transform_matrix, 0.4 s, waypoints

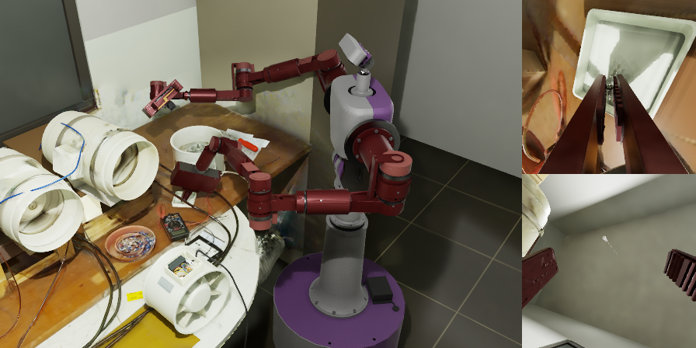R 649 -187 396, -20 82 53, -75 -48 46, 92. L 614 -69 28, 41 -20 -89, -91 -11 -40, 5. Camera 503 1560 1235, -9 -82 -56, -99 11 0
right matrix: -0.634 -0.747 -0.202 0.649 0.303 -0.479 0.824 -0.187 -0.712 0.461 0.530 0.396; gripper: 0.092
left matrix: 0.019 -0.910 0.415 0.614 -0.974 -0.110 -0.196 -0.069 0.224 -0.401 -0.888 0.028; gripper: 0.005

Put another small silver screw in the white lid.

right matrix: -0.632 -0.747 -0.206 0.648 0.301 -0.482 0.823 -0.186 -0.714 0.458 0.529 0.397
left matrix: 0.020 -0.909 0.415 0.614 -0.972 -0.114 -0.203 -0.069 0.232 -0.400 -0.887 0.028; gripper: 0.022
